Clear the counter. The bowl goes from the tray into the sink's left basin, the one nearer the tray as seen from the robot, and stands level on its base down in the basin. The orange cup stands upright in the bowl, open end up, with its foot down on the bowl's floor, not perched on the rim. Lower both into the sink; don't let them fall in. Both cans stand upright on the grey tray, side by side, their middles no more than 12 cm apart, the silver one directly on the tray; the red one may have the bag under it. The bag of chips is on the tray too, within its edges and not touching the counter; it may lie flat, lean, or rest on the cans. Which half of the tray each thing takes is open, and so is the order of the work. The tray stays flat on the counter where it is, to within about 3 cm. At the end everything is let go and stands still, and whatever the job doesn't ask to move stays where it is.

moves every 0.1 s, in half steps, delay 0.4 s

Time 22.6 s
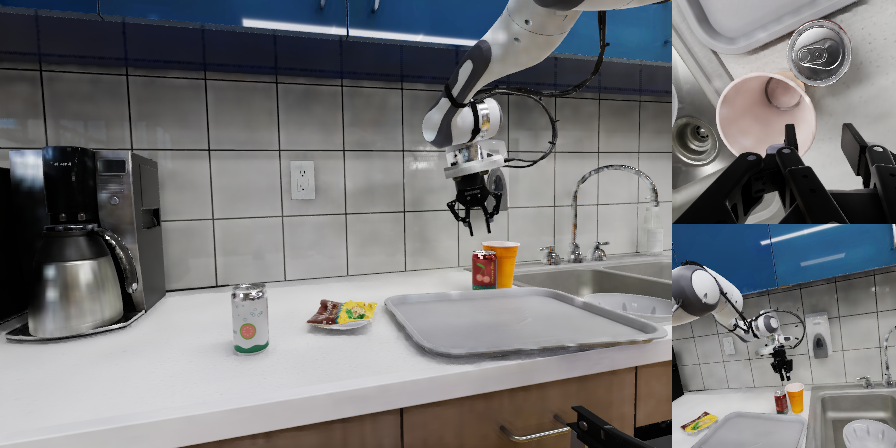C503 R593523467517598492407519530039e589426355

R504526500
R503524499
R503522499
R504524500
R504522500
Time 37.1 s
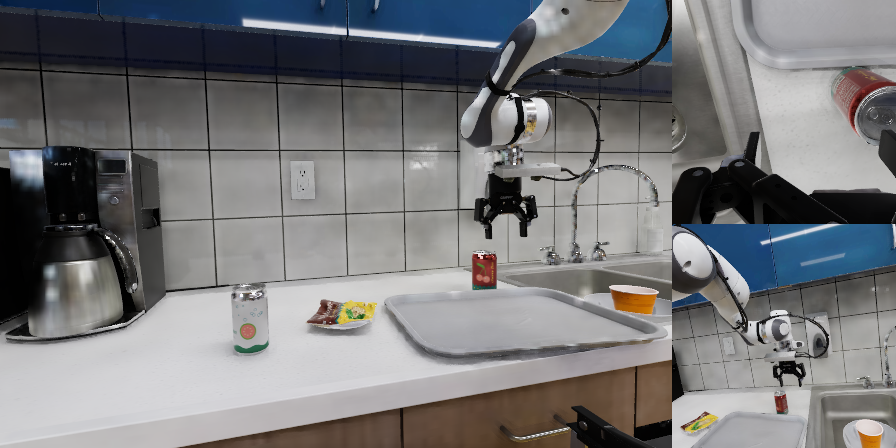C503 R603526455503600498400503494088e599415345

R468492492504502502500
R477492493
R481494493
R483494494503502499500
R480494495
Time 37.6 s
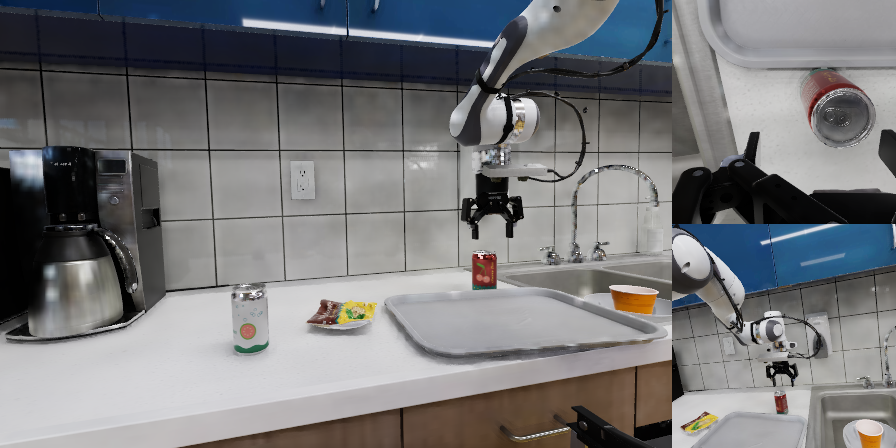C503 R595526455501600498400501490088e597415345

R478494494
R482494496504504500500
R488494497
R494494495504504500500
R498492495503506499500
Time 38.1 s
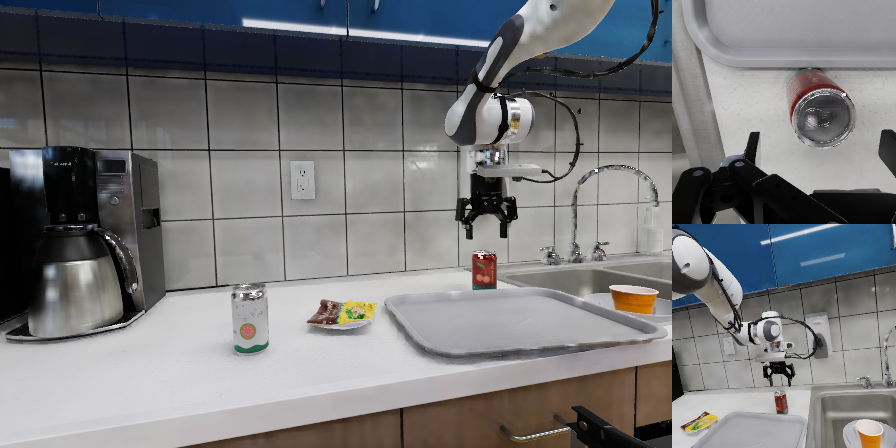C503 R591526454500600498401500489088e597415344

R498492495
R498492495
R498492495
R498492495
R500492496
R499496497
R503498499
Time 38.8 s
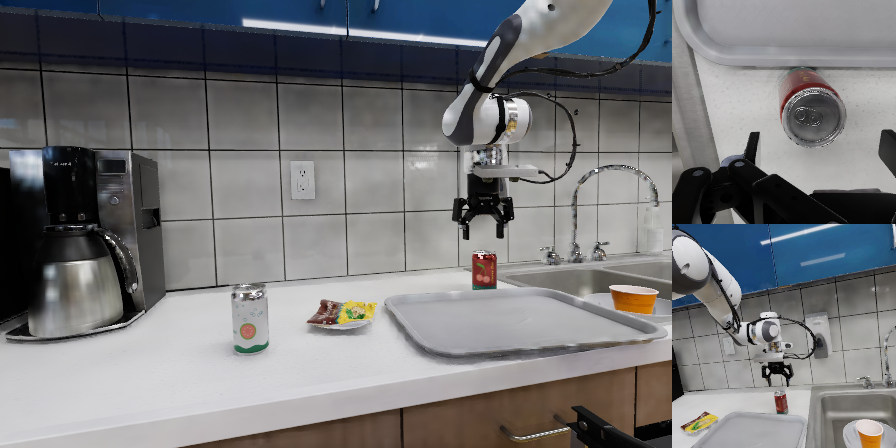C503 R589526454500600498401500488088e596414344

hold
R504502500
R504502500
R504502502
R504500502
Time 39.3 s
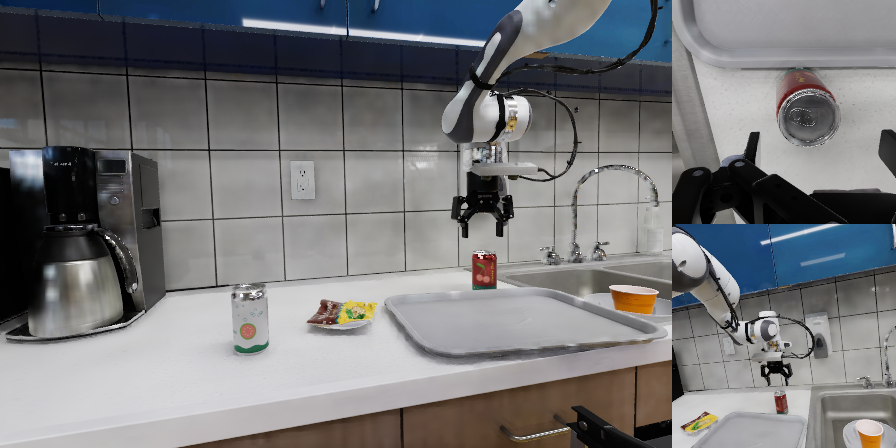C503 R589525454500600499400500490088e596414343

R504500502
R504500502
R504500502
R504524500
R504544497
R504546497
R502552501
R502552505
R503550508
R502546510
R504538511
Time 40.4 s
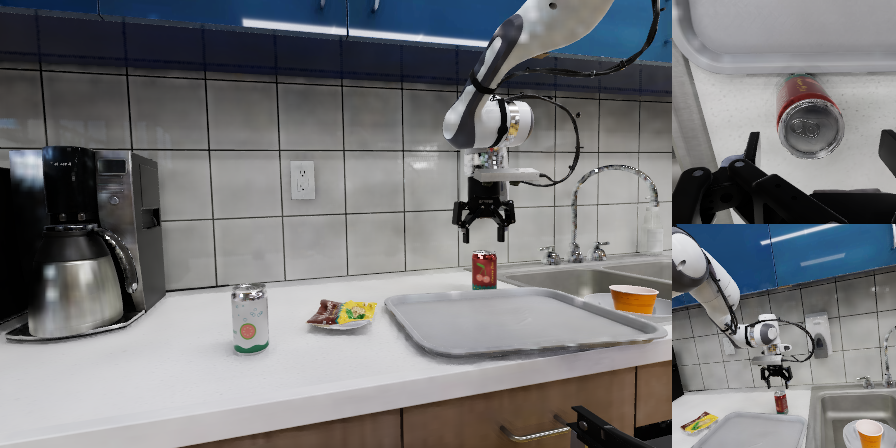C503 R589529452500600499400500491088e596414344

R501534512
R501530512
R502530510
R502530510
R502528510
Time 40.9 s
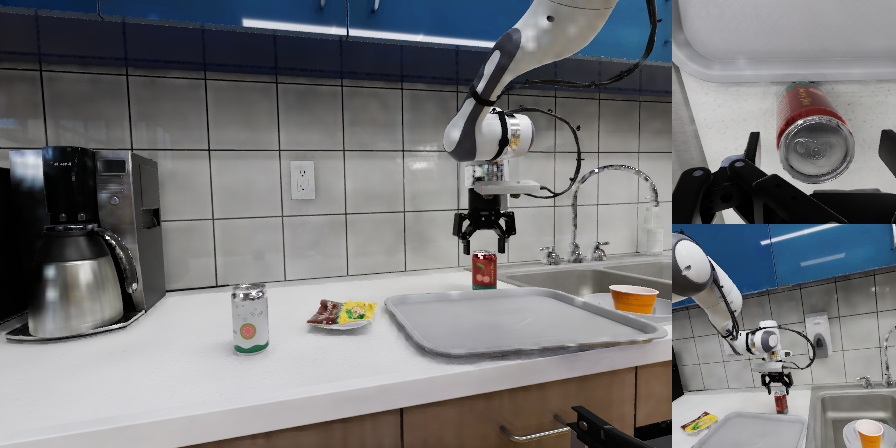C503 R589536452500600499400500491088e596416346

R504522511
R504518511
R504514511
R502512510
R502512510
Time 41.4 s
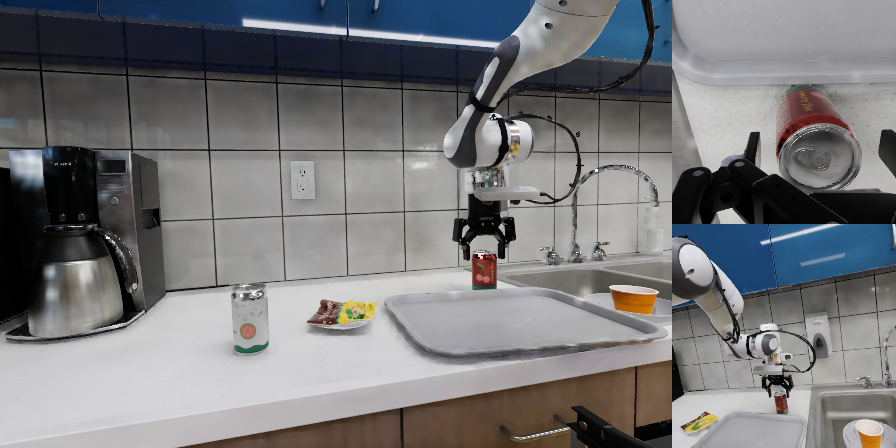C503 R589539452500600499400500491088e596417347

R502512510
R502512510
R502512510
R502510510
R502508510
R500504509
R500500509
R499498506
R500498504
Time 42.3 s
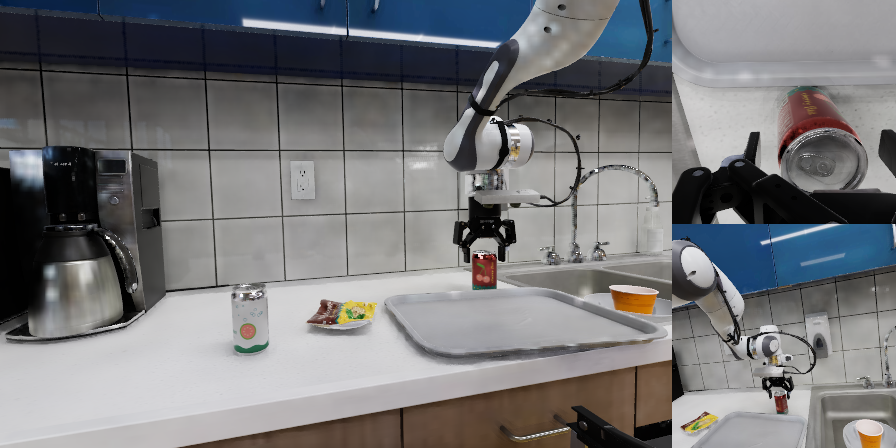C503 R589541452500600499400500491088e596417348

R501496503
hold
hold
hold
R499498502500498500460
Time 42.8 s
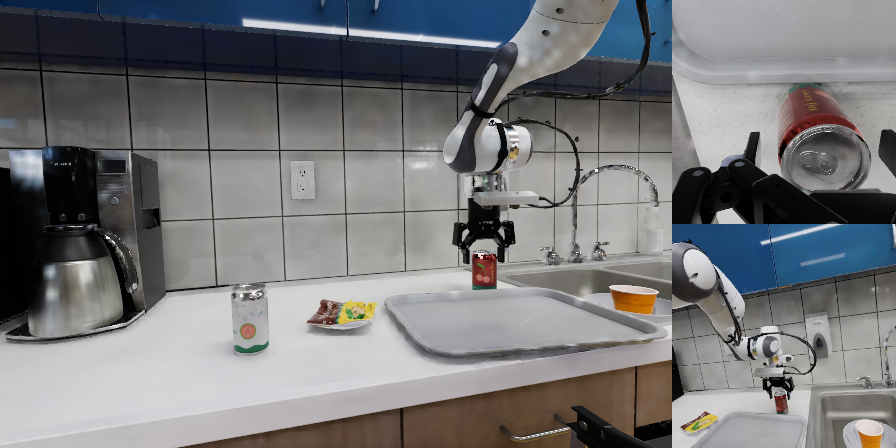C503 R589541453500600499400500491088e595418348

R500498500500498500460
R500500500500498500460
R500500500500498500460
R500500500500498500460
R500500500500498500460
R500500500500498500460
R500500500500498500460
